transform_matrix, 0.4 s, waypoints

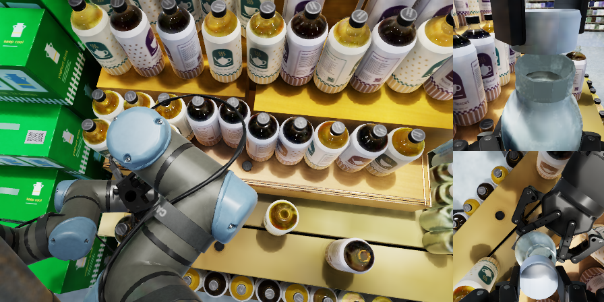R 384 95 335, 0 0 -100, 71 70 0, 40. L 387 83 233, 17 -94 -30, -98 -18 -1, 61. Camera 272 -45 966, 31 11 -95, 14 -99 -7
right matrix: -0.704 0.710 -0.004 0.384 0.710 0.704 0.001 0.095 0.003 -0.002 -1.000 0.335; gripper: 0.040
left matrix: 0.048 -0.984 0.170 0.387 -0.297 -0.177 -0.938 0.083 0.954 -0.005 -0.301 0.233; gripper: 0.061

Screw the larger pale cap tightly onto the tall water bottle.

right matrix: -0.704 0.710 -0.004 0.383 0.710 0.704 0.000 0.095 0.003 -0.003 -1.000 0.334; gripper: 0.000
left matrix: 0.076 -0.984 0.159 0.387 -0.433 -0.176 -0.884 0.085 0.898 -0.002 -0.440 0.222; gripper: 0.022
